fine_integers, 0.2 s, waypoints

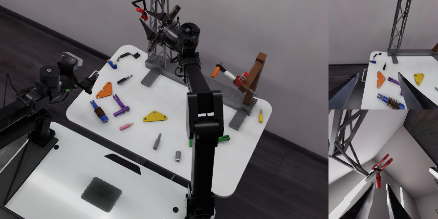R 386 97 423, 22 97 14, -69 25 -68, 26. L 251 272 198, 95 -11 -29, -11 -99 3, 88. Camera -399 -397 1233, 51 27 -82, 48 -88 0
38638,9724,42297,-12594,7237,4914,2611,25102,27168,19837,24529,-999,18147,8780

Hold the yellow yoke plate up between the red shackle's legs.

38329,7920,43398,-12534,7054,4815,2750,25279,25986,19417,25400,-2153,16919,8780
